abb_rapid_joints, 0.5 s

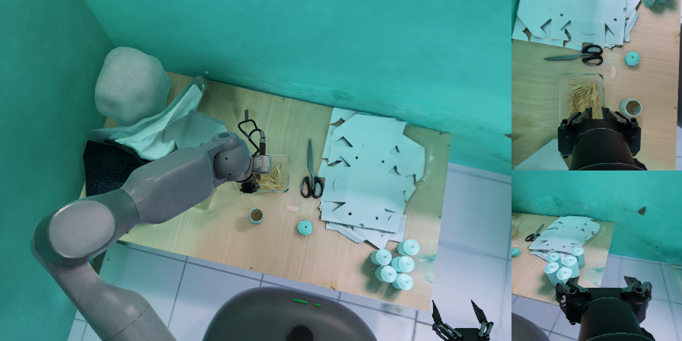R joints -111 77 72 136 14 -36 -42, 297 -332 111, 76 22 -60, 28 -96 -1, 97. L joints 122 42 -66 -97 -58 29 39, 470 228 88, 6 -21 -98, -98 -20 -2, 19. Camera 257 170 1236, 21 6 -98, 26 -97 -1
T_ROB_R: MoveAbsJ [-110.8,77.4,72.1,135.9,14.5,-35.7,-42.4], vmax, fine, tool0;
T_ROB_R: g_MoveTo 96.6;
T_ROB_L: MoveAbsJ [122.4,41.8,-65.8,-96.8,-57.6,28.9,39.1], vmax, fine, tool0;
T_ROB_L: g_MoveTo 19.3;

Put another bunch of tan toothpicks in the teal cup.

T_ROB_L: MoveAbsJ [122.5,52.9,-61.9,-92.7,-61.2,31.2,39.0], vmax, fine, tool0;
T_ROB_L: g_MoveTo 19.1;
